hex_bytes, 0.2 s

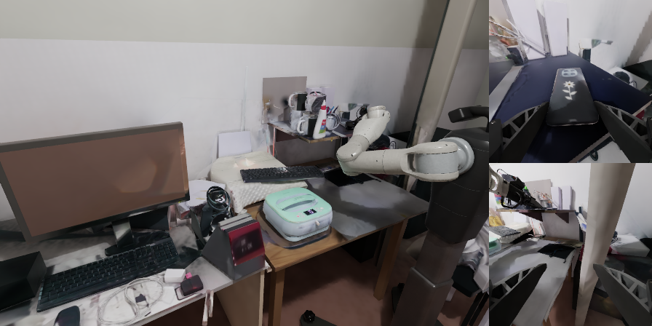R 1106 486 1213, -65 26 71, 74 -1 68, 82. L 632 385 1405, 1 43 90, 100 -1 -1, 77. Camera 744, 0 40 92, 100 0 0

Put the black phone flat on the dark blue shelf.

8008008008008008000007F98028078098007FE913
